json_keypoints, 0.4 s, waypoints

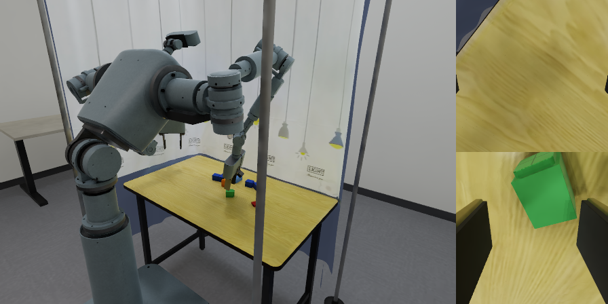R 403 -63 63, 9 27 -96, -96 -23 -16, 50. L 448 423 145, -1 1 -100, 68 -74 -1, 88. Camera -547 -847 686, 72 60 -34, 64 -77 0
{"right": {"points": [391.4, -95.6, 178.2, 436.2, -55.2, 68.8, 368.9, -71.0, 57.8]}, "left": {"points": [448.5, 422.0, 265.2, 484.4, 383.5, 144.5, 411.4, 463.2, 145.8]}}

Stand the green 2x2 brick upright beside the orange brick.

{"right": {"points": [403.4, -103.0, 180.0, 421.0, -37.2, 75.5, 385.6, -92.0, 57.0]}, "left": {"points": [449.4, 419.5, 265.2, 484.8, 381.3, 144.5, 412.7, 460.3, 145.8]}}
